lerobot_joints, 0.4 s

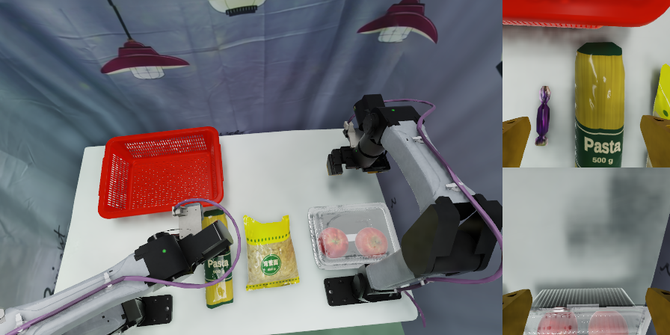R joints -2 97 81 -73 0 0, 305 -320 125, 0 0 -100, -4 -100 0, 92. L joints -64 75 52 -55 -21 -66, 162 114 106, 41 -2 -91, 7 -100 5, 92. Camera 32 -19 803, 42 -3 -91, -9 -100 -1
{"right_j1.pos": -2.0, "right_j2.pos": 97.4, "right_j3.pos": 80.6, "right_j4.pos": -73.3, "right_j5.pos": 0.1, "right_j6.pos": 0.3, "right_grip.pos": 99, "left_j1.pos": -63.8, "left_j2.pos": 74.8, "left_j3.pos": 51.7, "left_j4.pos": -54.6, "left_j5.pos": -21.0, "left_j6.pos": -66.1, "left_grip.pos": 99}

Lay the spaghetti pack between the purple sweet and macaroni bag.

{"right_j1.pos": -2.0, "right_j2.pos": 97.4, "right_j3.pos": 80.6, "right_j4.pos": -73.3, "right_j5.pos": 0.1, "right_j6.pos": 0.3, "right_grip.pos": 99, "left_j1.pos": -43.2, "left_j2.pos": 60.1, "left_j3.pos": 57.3, "left_j4.pos": -73.4, "left_j5.pos": -16.9, "left_j6.pos": -48.1, "left_grip.pos": 100}
